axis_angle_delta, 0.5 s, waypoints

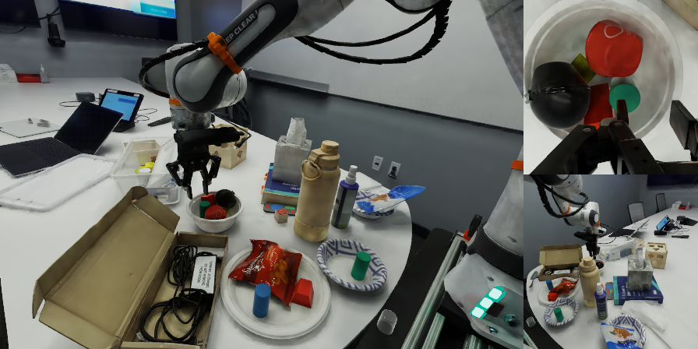R 593 248 98, -13 1 -99, 16 99 -1, 40. Camera 81 547 444, 62 -65 -44, -69 -72 8

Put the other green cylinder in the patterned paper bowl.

position: 0.0 -1.2 -1.0; rotation: -0.04 1.00 0.00 15.6; gripper: 4.0
